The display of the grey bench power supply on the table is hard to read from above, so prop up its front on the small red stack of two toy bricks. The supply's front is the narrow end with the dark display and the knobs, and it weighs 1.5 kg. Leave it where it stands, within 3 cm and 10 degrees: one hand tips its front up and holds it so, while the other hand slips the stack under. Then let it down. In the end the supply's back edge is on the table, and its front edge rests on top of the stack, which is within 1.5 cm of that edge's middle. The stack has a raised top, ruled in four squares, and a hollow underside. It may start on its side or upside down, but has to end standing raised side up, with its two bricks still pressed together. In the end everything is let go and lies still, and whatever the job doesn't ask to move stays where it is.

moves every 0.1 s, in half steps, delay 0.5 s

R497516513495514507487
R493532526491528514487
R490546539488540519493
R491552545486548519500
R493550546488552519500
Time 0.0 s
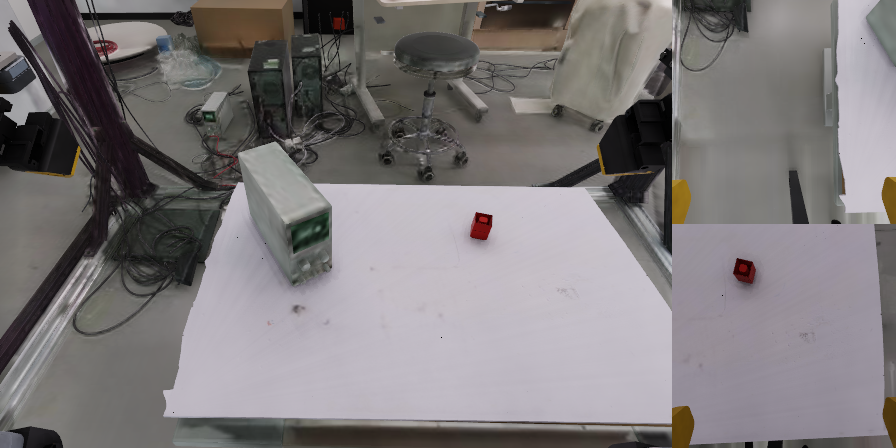C546 R590567334503588548600498497093 L411569340502590544600499497093

R495546546490556519500
R495546544490556519500
R493546544490556519500
R493548546490556519500
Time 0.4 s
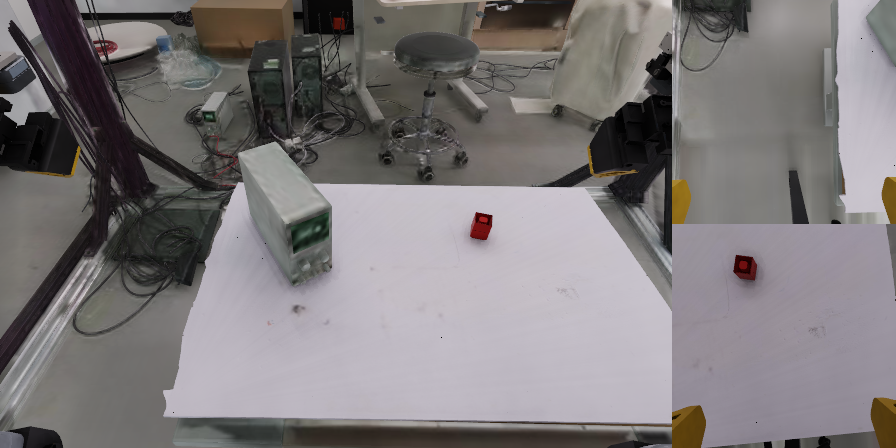C546 R588572337501591542599504487081 L411569340502590544600499497093

R493546546490556519500
R492544547490556519500
R490540547492556518500
R488534550494554520500
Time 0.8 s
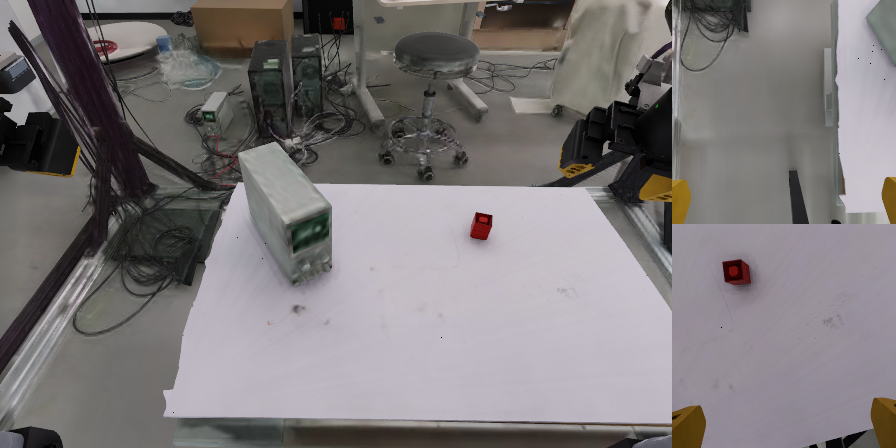C546 R586581343501594533592512463081 L411569340502590544600499497093

R486528552494554520500
R485528554494554522500
R483532553492554522500
R478536550491552524500
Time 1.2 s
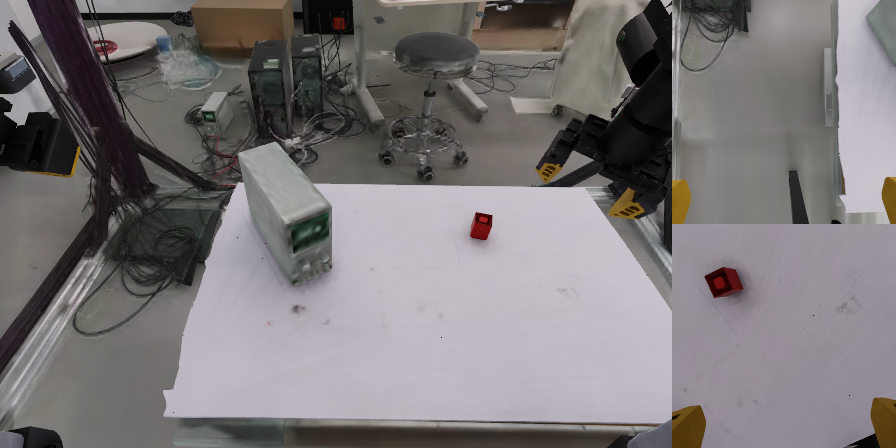C546 R585591349499597523578515439081 L411569340502590544600499497093

R476536550491552524500
R476534550491552524500
R475536548491552524500
R475536548489552525500
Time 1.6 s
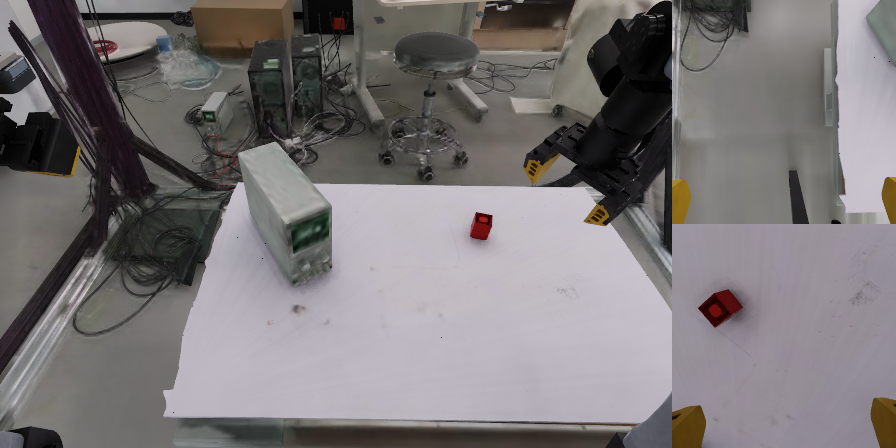C546 R584598355498598517558516420081 L411569340502590544600499497093

R475538546487552527500
R475540548487552527500
R475540544487554527500
R482524530490540521500
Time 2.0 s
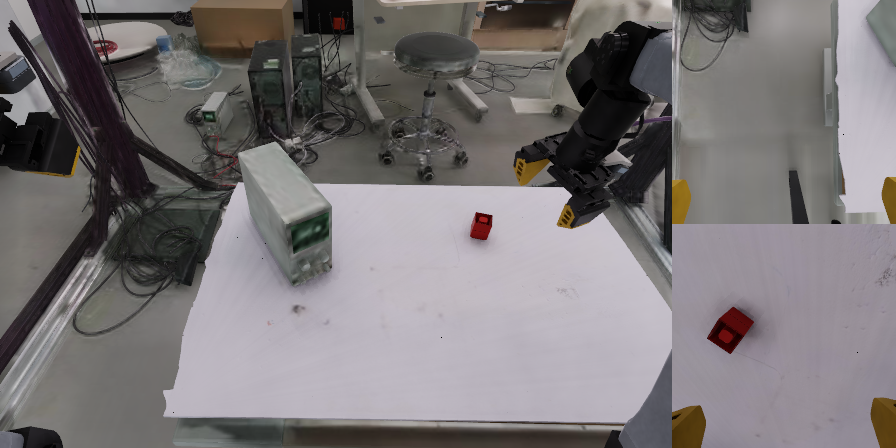C546 R583606362492599512535515407081 L411569340502590544600499497093

R483520528492538518500
R485518528492534518500
R486520530492534518500
R488518521491526514500
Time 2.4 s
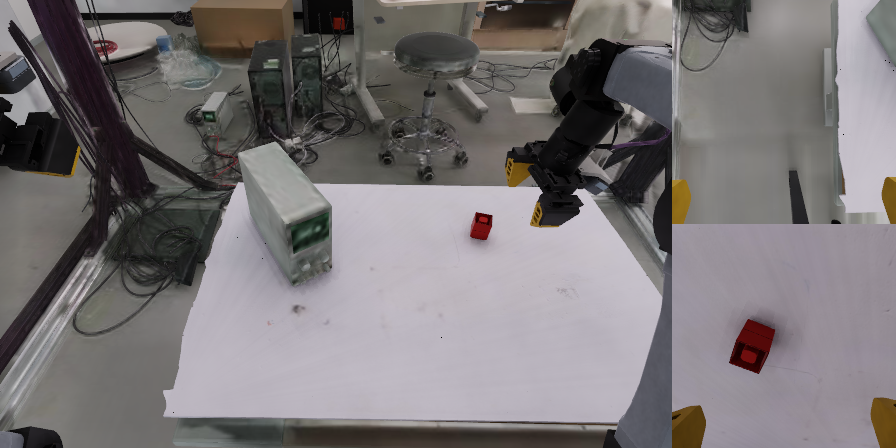C546 R580613370484598510510511401081 L411569340502590544600499497093

R489516517491522514500
R491510514492520512500
R491512514492520512500
R490514512492520512500
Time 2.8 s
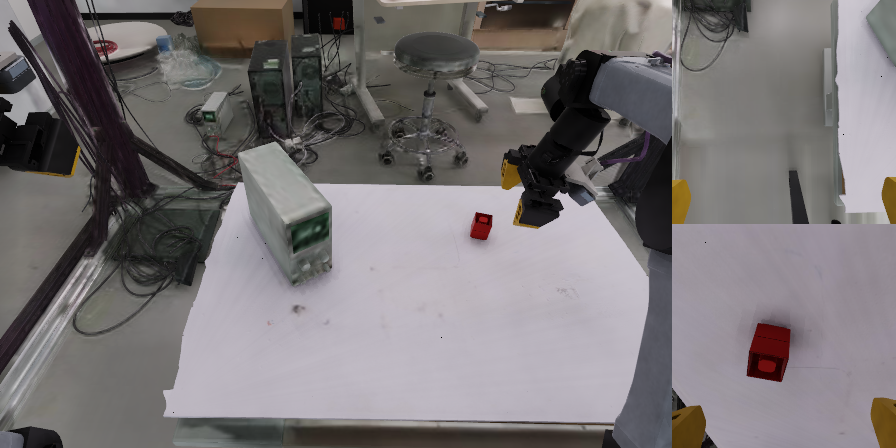C546 R578617374479597509492508401081 L411569340502590544600499497093

R491516514492518512500
R491514514492518512500
R493510514494516511500
R493506508496512509500
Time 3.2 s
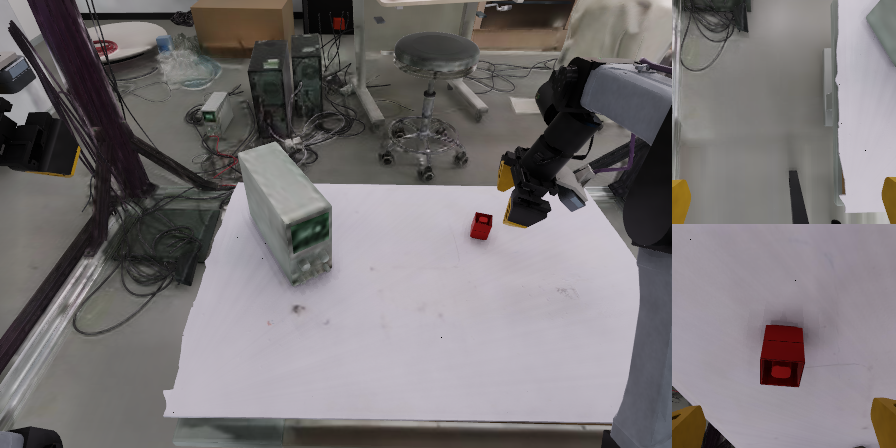C546 R577620377475597509482505402081 L411569340502590544600499497093

R495502505495508507500
R497502503495506505500
R496502501495504505500
R496502499495504505500
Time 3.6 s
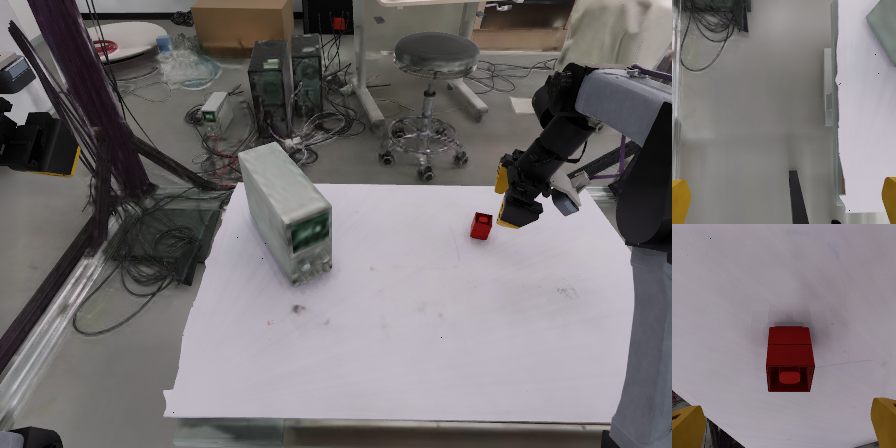C546 R576623378473596509475502403081 L411569340502590544600499497093

R495504497495504505500
R495504497495504505500
R495504497495504505500
R497504497495504505500
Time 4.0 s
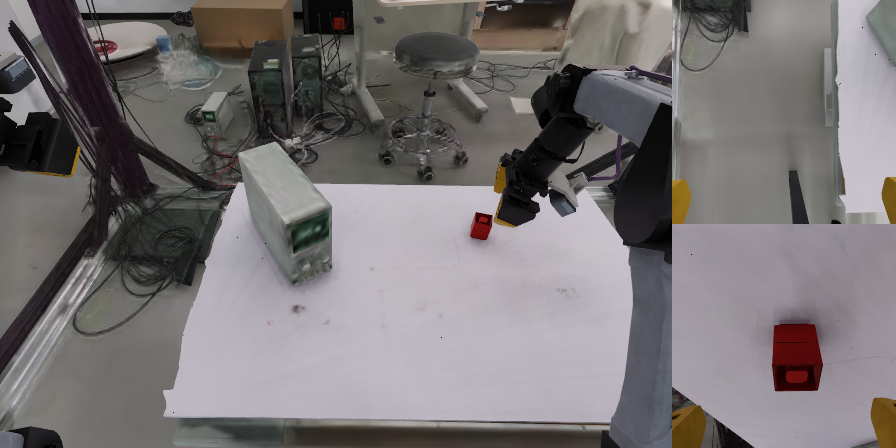C546 R576623380472596510472502404081 L411569340502590544600499497093

R497504497495504505500
R495504497495502505500
R495504495495502505500
R497504495495502505500
R489526494497502515500
R480544492499502523500
R477556488500502527500
R484534493502502520500
R487518505508502519500
R488510511508500519500
R489512504506500517500
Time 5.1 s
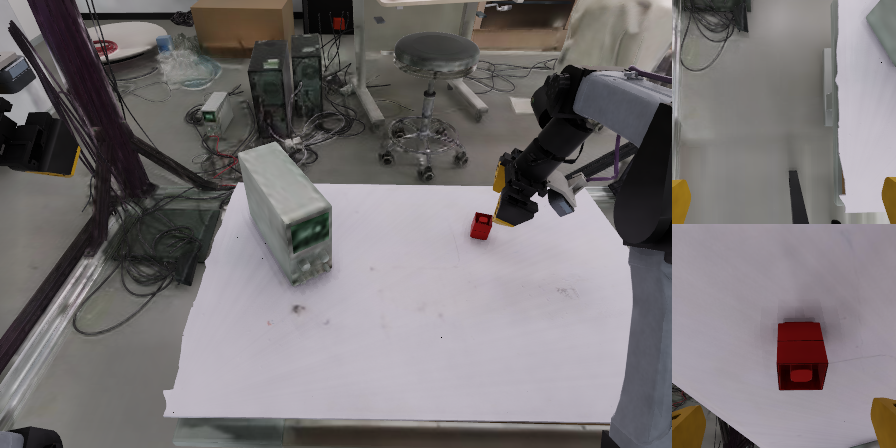C546 R575624380470595510471502404081 L411569340502590544600499497093

R490512502503500516500
R491518496501500516500
R491518494501500516500
R492520493499500515500
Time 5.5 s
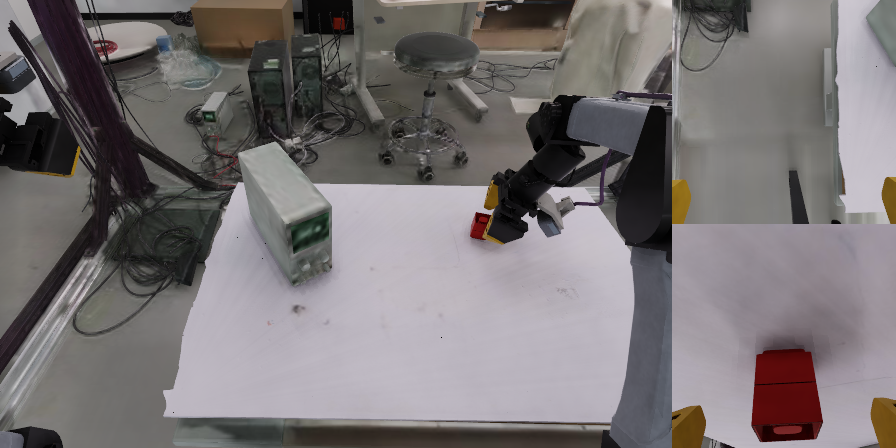C546 R573633379463592510471499404081 L411569340502590544600499497093

R493518495499500515500
R493514495499500513500
R494514491498498511500
R494514489496498509500
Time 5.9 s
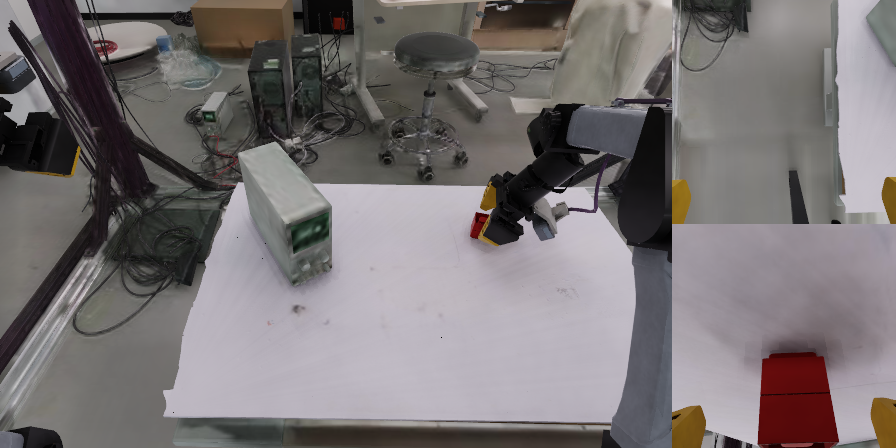C546 R572635380458590514470501404081 L411569340502590544600499497093

R496510489495498507500
R496510489495500507500
R498510488493500508500
R498510488493500508500
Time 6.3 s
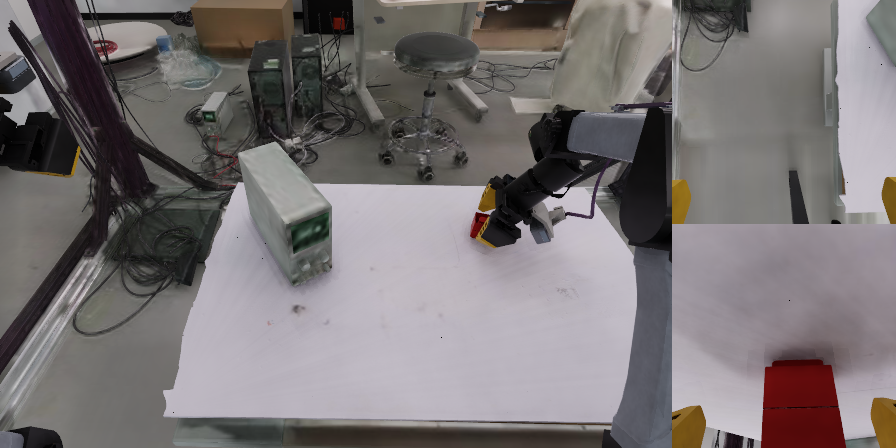C546 R571636381455588516470502405081 L411569340502590544600499497093

R496508489493500508500
R496508489493500508500
R498508488493500508500
R498508488493500508500
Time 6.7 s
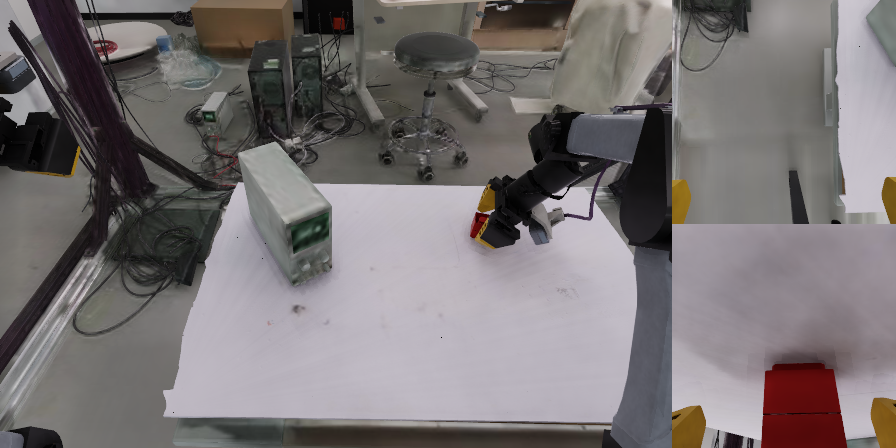C546 R571636381455588516470502405081 L411569340502590544600499497093

R498508488493500508500
R498508488493500508500
R498508488493500508500
R498508488493498506500
R496508489493498504500
R496508489495498503500
R496502489
R496500491
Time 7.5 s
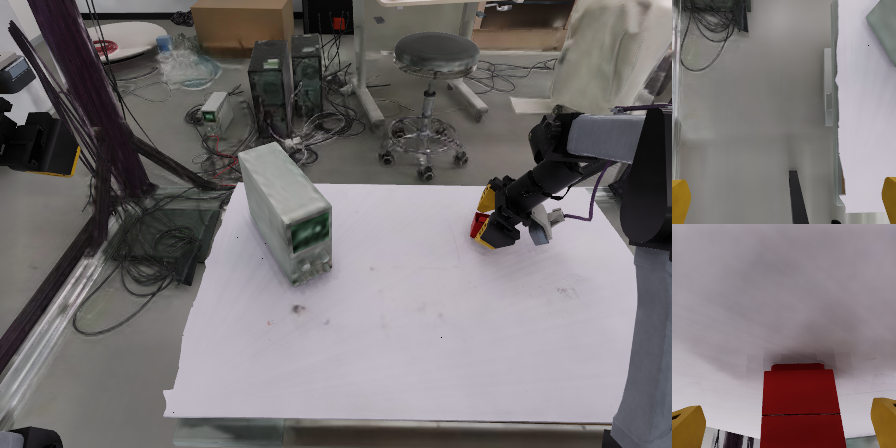C546 R571636381454587517470502405081 L411569340502590544600499497093

R498502490
R498502490
R498502490494500501460
R498502490494500501460
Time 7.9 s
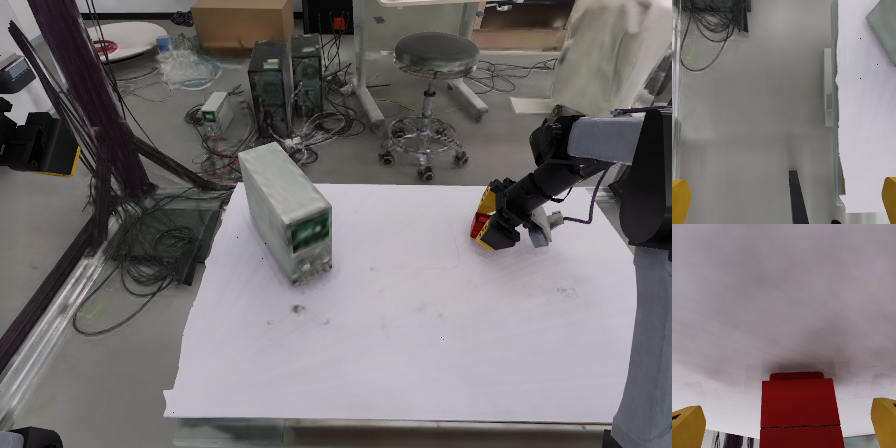C546 R571637381452587516470501405081 L411569340502590544600499497093

R498502490494500501460
R498502490494500501460
R498502490494500501468
R498502490496500501468
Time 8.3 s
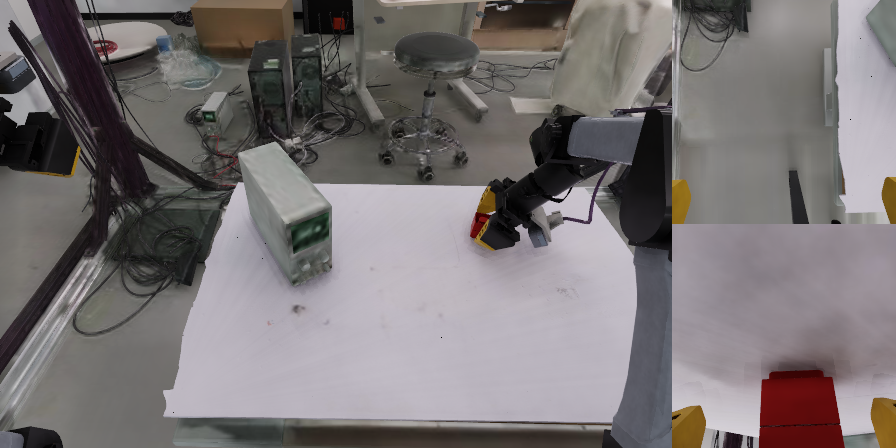C546 R571637381452586516470501405071 L411569340502590544600499497093

R498502492496500501468
R498502492
R498502492
R499502494
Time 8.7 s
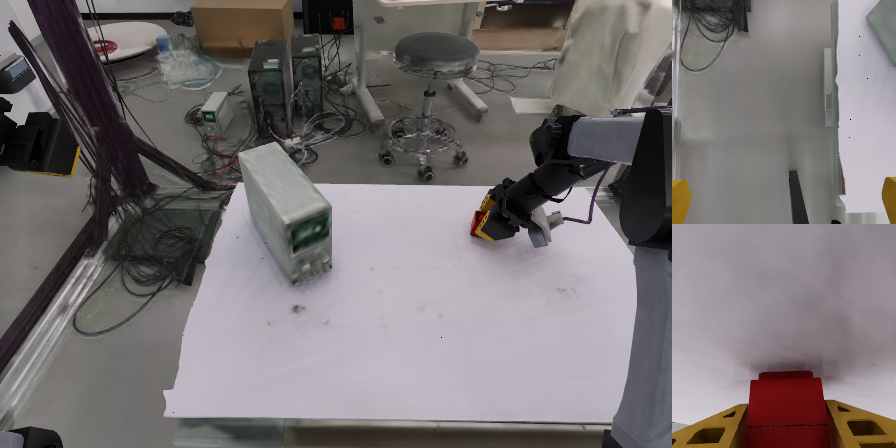C546 R571637380452586516470501405033 L411569340502590544600499497093

R499502494
R501476494492500483490
R503452493487500468490
R488438482491494457490
R466436473498488451490
R442450449503480456490
R437446442514478462490
R451448451522480469490
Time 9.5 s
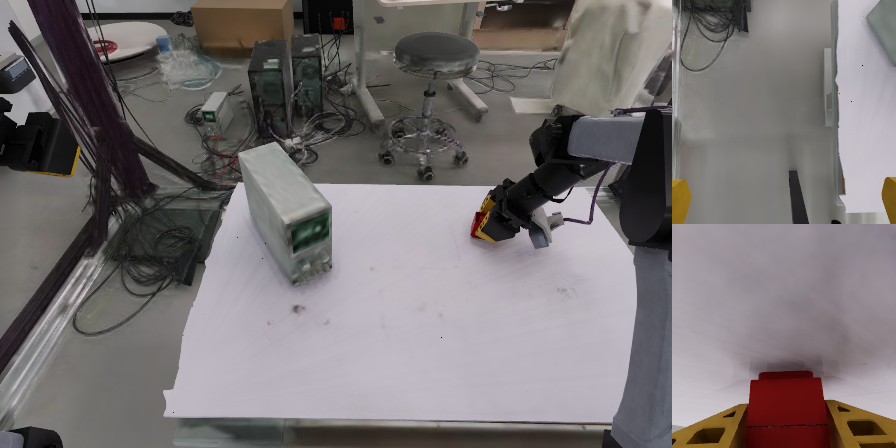C546 R571636380453587514470499405033 L411569340502590544600499497093

R454452467531480471490
R451458480537478472490
R452462486535478474490
R444458487537476474490
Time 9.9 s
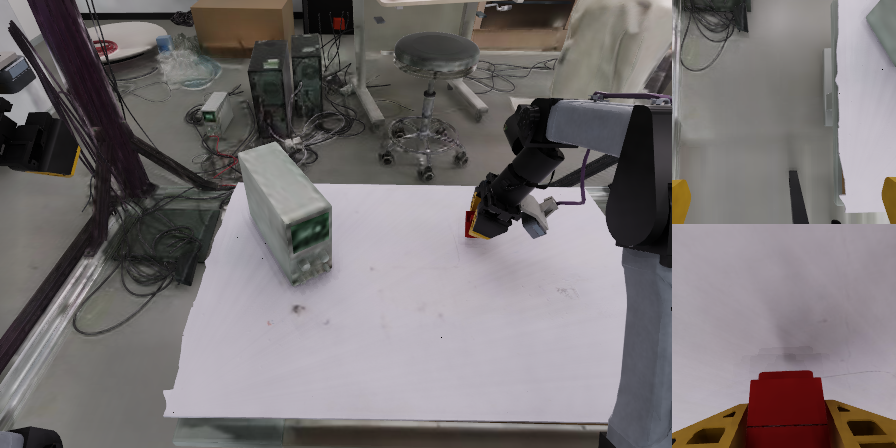C546 R564633374468594506479499402033 L411569340502590544600499497093

R442454488541476473490
R448456488540478475490
R446454485540476477490
R444454487540478477490
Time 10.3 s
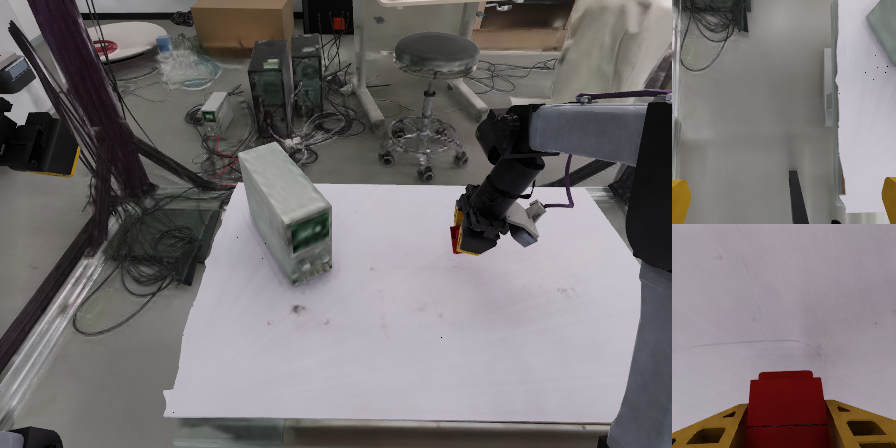C546 R555630363477597506492504400033 L411569340502590544600499497093

R448458488538480478490
R444456485541478479490
R443456483541478479490
R448454486541480481490
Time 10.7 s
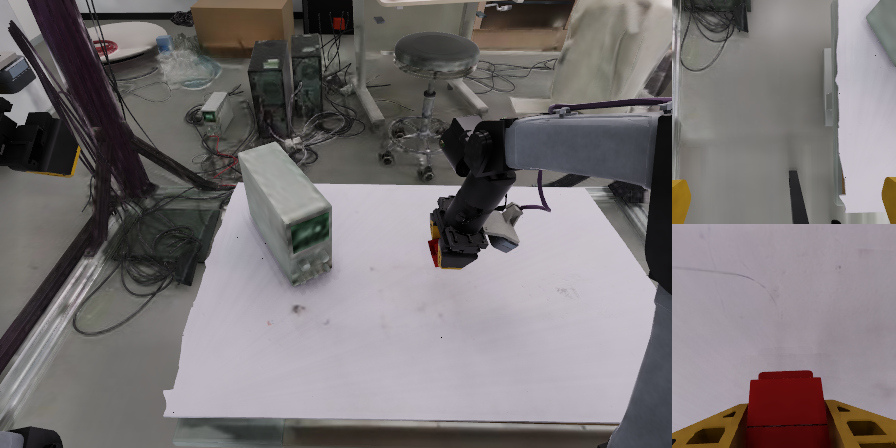C546 R544629355484598511508512401033 L411569340502590544600499497093

R442452488541480481490
R442452486541480481490
R446454485539482483490
R443454481540482485490
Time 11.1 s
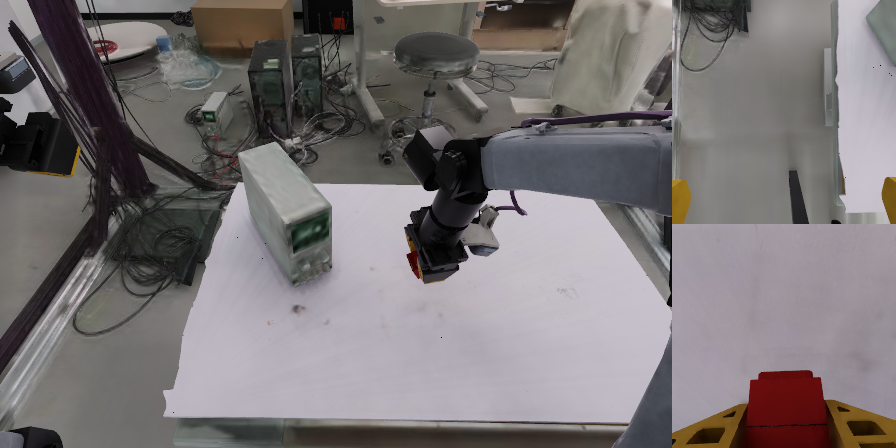C546 R535628348491598517524519405033 L411569340502590544600499497093

R443452481542482485490
R446452485542484487490
R441452482542484487490
R439452482542482487490
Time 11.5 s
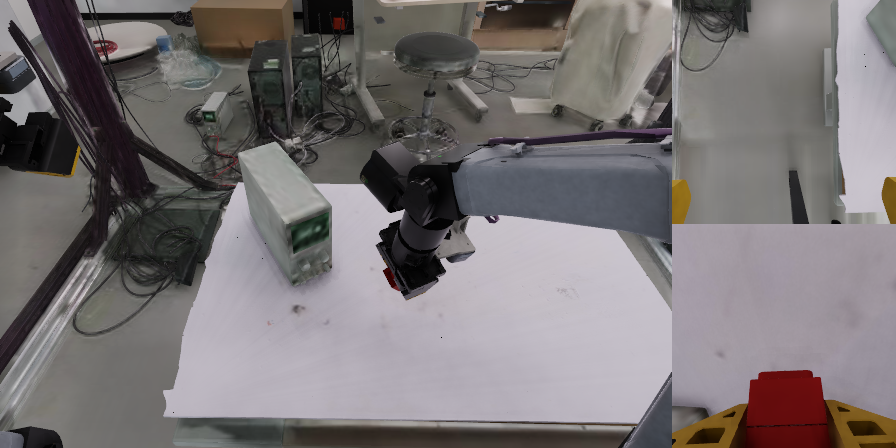C546 R525627341497597525542524412033 L411569340502590544600499497093

R445452489539486490490
R442460498541482489490
R437466509542478487490
R425472512546472484490
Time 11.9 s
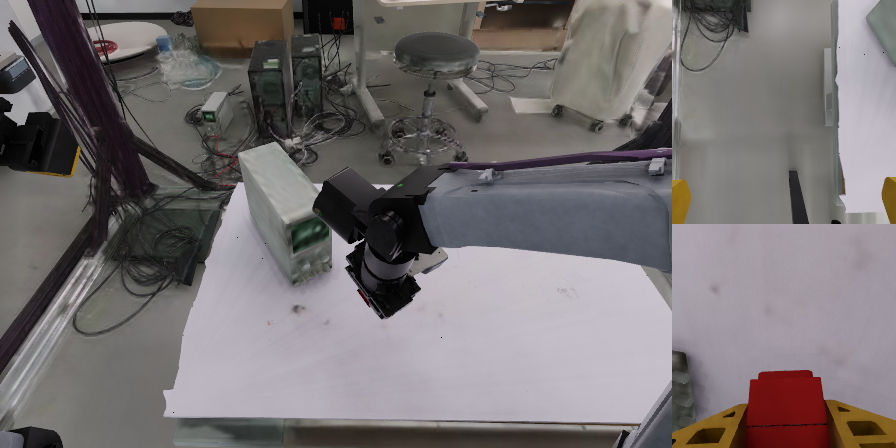C546 R515626333501594533557527422033 L411569340502590544600499497093

R415474512547466482490
R413470514548462484490
R411466515548462484490
R411464515548462484490
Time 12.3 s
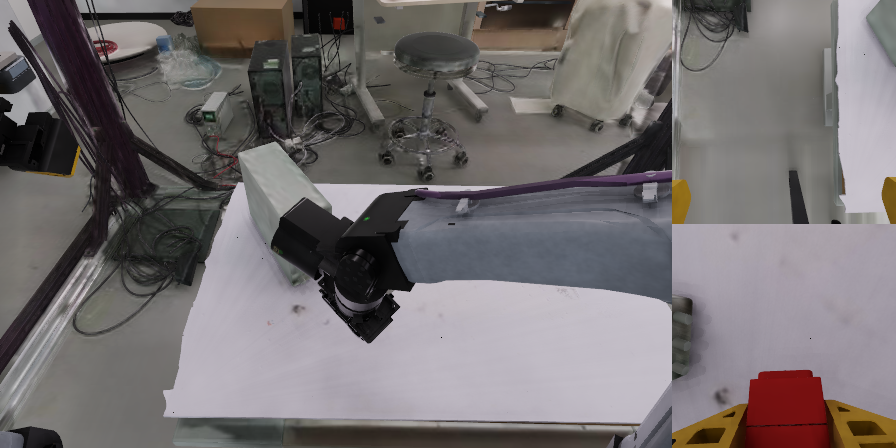C546 R508624327503590543569529433033 L411569340502590544600499497093

R406464512550462483490
R406464508548460484490
R405464506548460486490
R405460506548460486490
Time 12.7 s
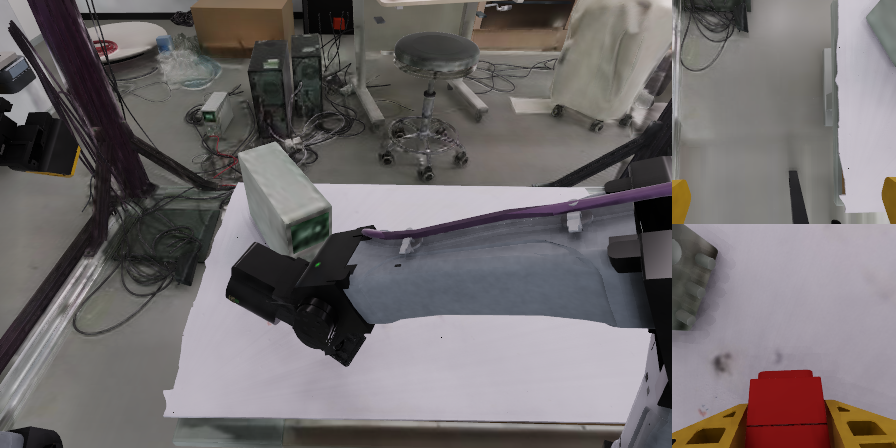C546 R498628324505585553583526451033 L411569340502590544600499497093

R405460506548460486490
R402460502548460486490
R400458501547460488490
R400458499547462488490
